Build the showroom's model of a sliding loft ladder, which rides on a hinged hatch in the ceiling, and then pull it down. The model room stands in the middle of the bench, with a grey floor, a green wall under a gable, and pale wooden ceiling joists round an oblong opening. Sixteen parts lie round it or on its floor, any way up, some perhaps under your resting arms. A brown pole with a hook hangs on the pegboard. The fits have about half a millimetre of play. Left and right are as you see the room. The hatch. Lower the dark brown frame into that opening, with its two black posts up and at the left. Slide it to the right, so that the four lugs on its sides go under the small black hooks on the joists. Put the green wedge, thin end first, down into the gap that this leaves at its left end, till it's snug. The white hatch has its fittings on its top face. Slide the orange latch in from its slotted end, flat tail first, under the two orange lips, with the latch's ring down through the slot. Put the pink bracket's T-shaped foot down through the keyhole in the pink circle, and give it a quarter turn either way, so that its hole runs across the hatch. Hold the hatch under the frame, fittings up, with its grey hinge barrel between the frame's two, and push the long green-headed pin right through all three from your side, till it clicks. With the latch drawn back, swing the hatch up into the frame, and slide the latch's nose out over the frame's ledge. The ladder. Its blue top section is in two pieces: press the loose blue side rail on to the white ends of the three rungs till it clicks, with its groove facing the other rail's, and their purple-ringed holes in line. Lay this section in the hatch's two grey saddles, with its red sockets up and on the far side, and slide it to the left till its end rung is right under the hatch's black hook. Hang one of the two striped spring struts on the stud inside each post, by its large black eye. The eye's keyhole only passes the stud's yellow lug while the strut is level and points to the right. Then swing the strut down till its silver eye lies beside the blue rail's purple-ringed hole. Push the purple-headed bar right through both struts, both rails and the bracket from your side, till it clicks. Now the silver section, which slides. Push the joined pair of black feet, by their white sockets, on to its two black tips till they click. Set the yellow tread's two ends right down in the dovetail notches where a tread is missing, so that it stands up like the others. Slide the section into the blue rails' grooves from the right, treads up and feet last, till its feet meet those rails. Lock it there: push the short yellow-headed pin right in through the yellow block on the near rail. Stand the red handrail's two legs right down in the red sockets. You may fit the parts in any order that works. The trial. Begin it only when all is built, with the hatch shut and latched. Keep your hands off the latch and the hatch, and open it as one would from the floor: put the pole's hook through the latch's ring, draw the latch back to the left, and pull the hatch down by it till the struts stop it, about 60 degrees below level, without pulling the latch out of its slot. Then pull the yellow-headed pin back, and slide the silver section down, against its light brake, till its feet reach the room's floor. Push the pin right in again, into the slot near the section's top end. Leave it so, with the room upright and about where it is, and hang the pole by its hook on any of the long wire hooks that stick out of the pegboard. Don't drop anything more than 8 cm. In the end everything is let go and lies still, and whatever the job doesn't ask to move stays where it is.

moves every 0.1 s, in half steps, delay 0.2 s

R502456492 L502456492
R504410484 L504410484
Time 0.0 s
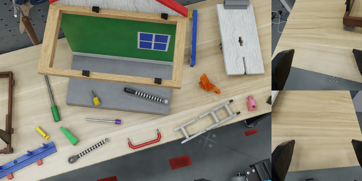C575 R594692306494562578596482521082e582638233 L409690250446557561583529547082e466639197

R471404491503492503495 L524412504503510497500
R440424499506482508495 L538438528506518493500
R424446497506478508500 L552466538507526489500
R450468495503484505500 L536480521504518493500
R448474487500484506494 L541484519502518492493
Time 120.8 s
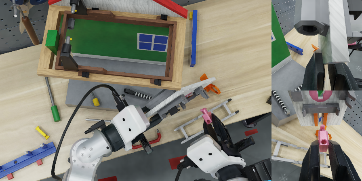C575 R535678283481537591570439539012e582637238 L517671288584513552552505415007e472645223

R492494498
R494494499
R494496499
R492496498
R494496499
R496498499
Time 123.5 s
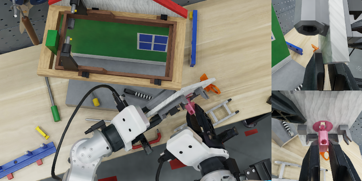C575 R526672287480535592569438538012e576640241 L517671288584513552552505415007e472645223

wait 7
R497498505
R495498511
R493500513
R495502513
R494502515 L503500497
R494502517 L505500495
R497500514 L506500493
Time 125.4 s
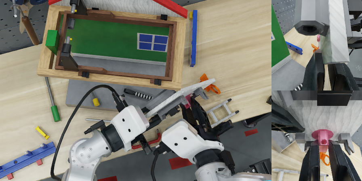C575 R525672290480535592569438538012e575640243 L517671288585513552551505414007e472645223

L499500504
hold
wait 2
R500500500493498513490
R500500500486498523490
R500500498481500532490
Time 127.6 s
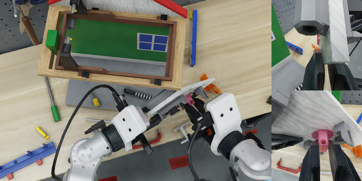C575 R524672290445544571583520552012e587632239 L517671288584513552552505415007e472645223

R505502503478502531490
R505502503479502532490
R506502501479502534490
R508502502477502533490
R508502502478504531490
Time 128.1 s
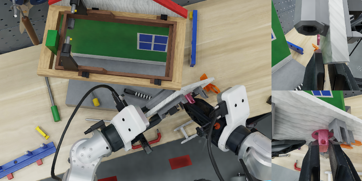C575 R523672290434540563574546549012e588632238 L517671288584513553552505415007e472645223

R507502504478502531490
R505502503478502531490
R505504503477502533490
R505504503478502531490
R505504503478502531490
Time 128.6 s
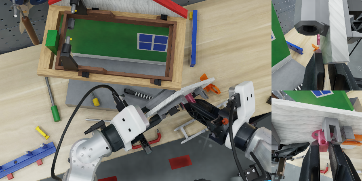C575 R523672289425532558561568541012e588632238 L517671288584513552552505415007e472645223

R507502504482504520490
R507504504489504510490
R507504504495504503490
R507504504
R505504505
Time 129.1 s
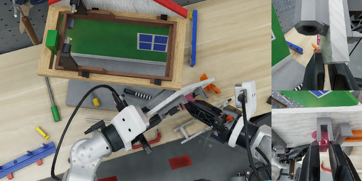C575 R523672289420525554548581534012e587633238 L517671288584513552552505415007e472645223

R505504503
R505504503
R505502503
R505502503
R503502503
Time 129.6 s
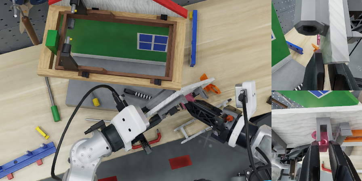C575 R523672289420525554548582533012e587633238 L517671288584513552552505415007e472645223

R503502503
R504502501
R504502501
R504502501
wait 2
R502500500501500496490
R502500500504500493490
R500500500504500491490
R500500500506500491490
R500500500506500493490
hold
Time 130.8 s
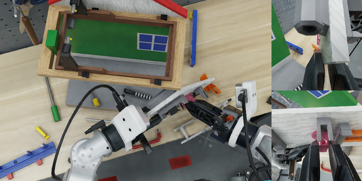C575 R523672289421526555550580534012e587632238 L517671288584513552552505415007e472645223

hold
hold
hold
R500500500500500500514
R500500500500500500507
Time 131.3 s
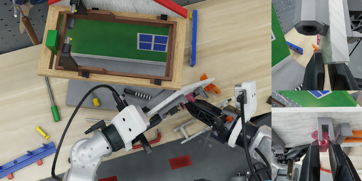C575 R523672289421527556551578535012e587632238 L517671288584513552552505415007e472645223

hold
hold
R497500497
R497500497
R497500497
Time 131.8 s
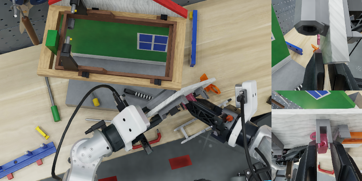C575 R523672290422527556552578535018e588632238 L517671288584513552552505415007e472645223

R497500497
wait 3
R513496489
R526490480
R534484473
R536482474 L495498505
R522486485 L472490497502494490494
R504484493 L452480488507492479494
R497494505498510508500 L440478466509496482494
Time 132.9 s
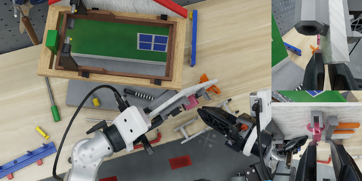C575 R531672285423530557555577533018e591629234 L517670288585511552552505415007e472645222

R503506511492520506500 L438480451507500489494
R507512514490526506500 L447478447505504495494
R513518516487530503511 L457458458500504508494
R516520519485536502511 L459448465490500522494
R511512513489526501506 L476460480491500518494
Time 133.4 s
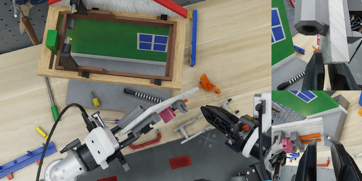C575 R532673287431532566557579521022e590630232 L504665278585502553553505415007e467643215

R512510511489526501507 L500476494497500505494
R514512512487532503507 L499496504
R515516514483538504511 L496504501
R518518517483540502508 L496504501
R519518515483540502505 L496504501
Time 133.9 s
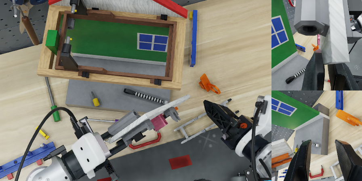C575 R536678291451541577560580497038e586634229 L502659276584510553552507415007e460639208

R517518515485540502500 L496504499
R510508511491526502500
R506508510492522500500
R506508510492522500500
R503508511493522502500
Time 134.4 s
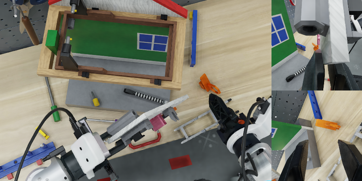C575 R540683293471550582557578472042e581638226 L501660276584511553553506415007e460639208

R502502507498514501500
R500502506498512501500
R500502508496514501500
R499504510496518501500
R501504511496518501500
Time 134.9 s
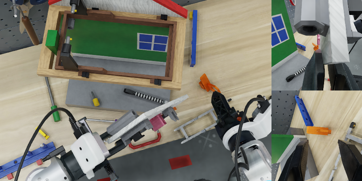C575 R542686295485556581551575457042e577640226 L501660276584511553553506415007e460639208

R498500508500510500500
R495496505
R491494502
R489492503
R487490503
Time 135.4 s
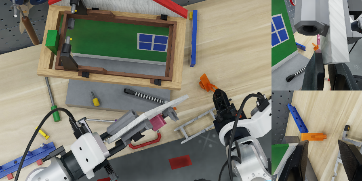C575 R544687296493559580548573450042e574642227 L501660276584511553553506415007e460639208

R487490503
R489492501
R489494501
R492496500
R496498499
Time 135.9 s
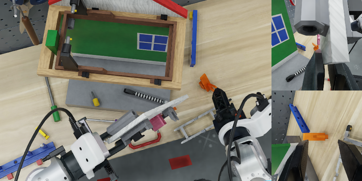C575 R543687296492558581548574452042e574642227 L501660276584511553553506415007e460639208

hold
hold
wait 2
R500508508
R498514516500498500500
R499518518
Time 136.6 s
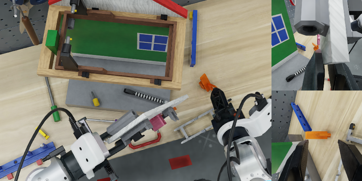C575 R542686296491557582548574453042e573642228 L501660276584511553553506415007e460639208

R504514509
R504512509
R503510513
R502512515
R502512515
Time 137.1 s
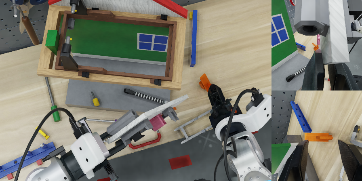C575 R542689299490557582549574454042e572643230 L501660276584511553553506415007e460639208

R503512513
R504508507
R503506503
R503502503
R503502503
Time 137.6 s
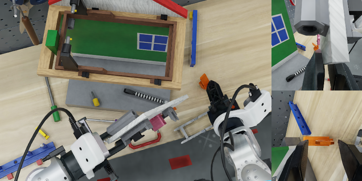C575 R541690301490557581549574454042e571643232 L501660276584511553553506415007e460639208

R503500503
R503500503
hold
hold
hold
hold
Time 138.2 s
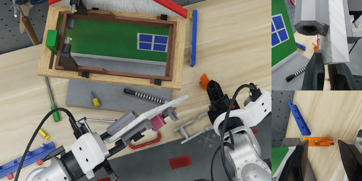C575 R542690301491557581548574453042e571643232 L501660276584511553553506415007e460639208

hold
R500500500500500502460
R500500500500500502460
R500500500500498500472
R500500500500498500476
R500500500500500500476
R500500500500500500476
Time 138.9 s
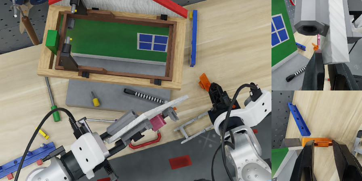C575 R542690301490558581548574453025e571643232 L501660276584511553553506415007e460639208

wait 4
R501484496
R501470494
R500458492
R498456491
R500468500503484495490
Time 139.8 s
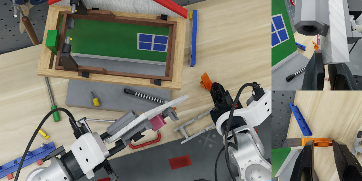C575 R542687301491558581548574453025e574642232 L501660276584511553553506415007e460639208

R502482509507468489490
R501494511505458487490
R496496509505456489490
R495496511505458489490
R495496511507458489490
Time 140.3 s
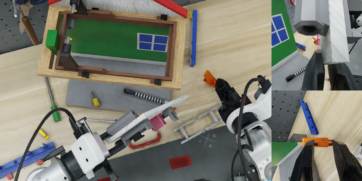C575 R543682302477556580562571468025e581638234 L501660276584511553553506415007e460639208

R495494511507458489490
R496494509507456489490
R496496509505456489490e514480524
R496496507504458491490e510482525
R501494513507458489490 L512502503512506511494
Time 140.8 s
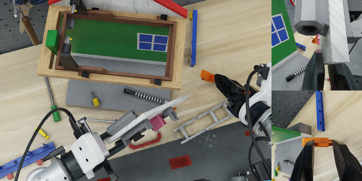C575 R542681304455554571574567496025e587632241 L501660276584511553553506415007e460639208

R504490516509458490490 L521504505524512520494
R506492516509458490490 L529508507532518527494
R507496512507456489490 L533510506534520527494
R511496515507458487490 L533512506535520525494
R512494518505458487490 L532512506535520525494
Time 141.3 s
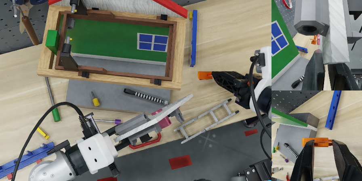C575 R540679307436553555574562526025e588627249 L504660277587514548543527414007e461640212

R513492520505458487490 L529510509537520526494
R517494521505460487490 L529510509537520526494
R517494521505460487490 L527510509535520525494
R517492521506460485490 L525510506535520525494
R516490517506460485490 L525508506535520523494
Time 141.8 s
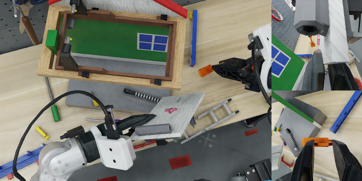C575 R540676310424556534564554554025e584623259 L510662280590520539522556420007e463641220

R515490514504462484490 L527506507537520524494
R515486514504462483490 L525506506537518524494
R513482514507462481490 L525504508537518524494
R515484514509462480490 L522502510537518524494
R514486516511462480490 L522502510537518524494
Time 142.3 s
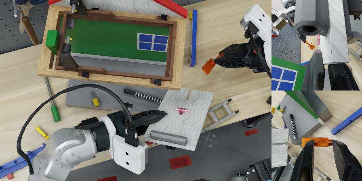C575 R540674312423562512549546574025e577620268 L514664281590527533501576435007e464641226

R515490514510478486490 L522504510535518523494
R520494511506494491490 L522502510534516521494
R515494508 L518498509528514513494
R506494510 L518498511524512510494
R506492510 L518496511522512510494
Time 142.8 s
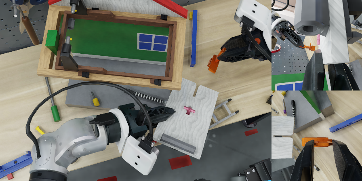C575 R541672313428569500537539585025e571618273 L518666283588537529477588459007e465640231

R506492510 L518500511522512512494
R502492509 L516498508516512508494
R502494509 L515496506511508505494
R499496506 L512494503504504499494
R497496503 L508494502
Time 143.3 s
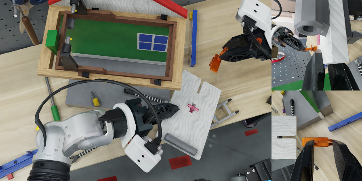C575 R542672314428570500537538585025e571617273 L520666284588540527467590473007e466639234

L510492502
L510492502
L505494503
L503494503
L501498502
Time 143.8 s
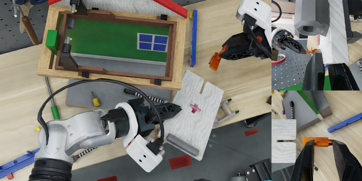C575 R542671314428569501538538585025e571617273 L521666284588539526467591474007e466639234

hold
hold
hold
hold
R495506495
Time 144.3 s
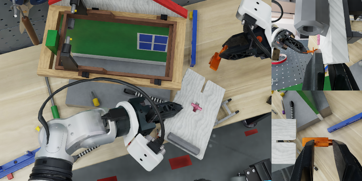C575 R542671314428569501538538585025e571617273 L521666285588539527467591474007e466639234

R492514490
R489518485
R490518483
R491514485
R491514487
R493514488
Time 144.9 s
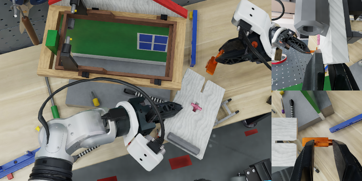C575 R540674312428570502538537585025e573618271 L521666285588539527467591474007e466639235

R493514488
R493512488
R498508493
R501504496
R503504497
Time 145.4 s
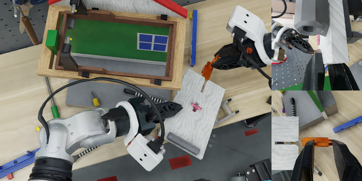C575 R538676311428570501538537585025e574619271 L521666285588539527467591474007e466639235

R501504496
R501504496
R501504496
hold
hold
hold
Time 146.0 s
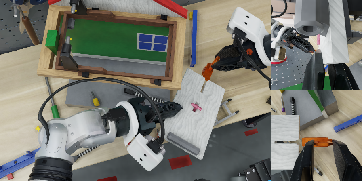C575 R539676310428570501538537585025e574619270 L521666285588539527467591474007e466639235

hold
R500500502
hold
hold
hold
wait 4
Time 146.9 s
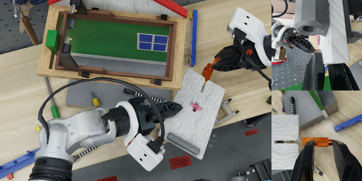C575 R539676310428569501538538584025e574619270 L521666285588539527467591474007e466639235

hold
hold
hold
hold
hold
hold
R498500500
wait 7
R499500496
R498498493502500500490
R497496489
R497496489
R497494495
R498492500
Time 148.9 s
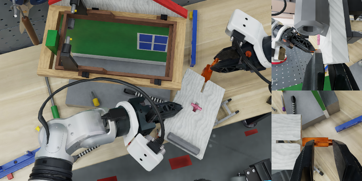C575 R538676309429570501537536585025e576619269 L521666285588539527467591474007e466639235

R501492496
R498492493
R495492488
R493494488
R496494493
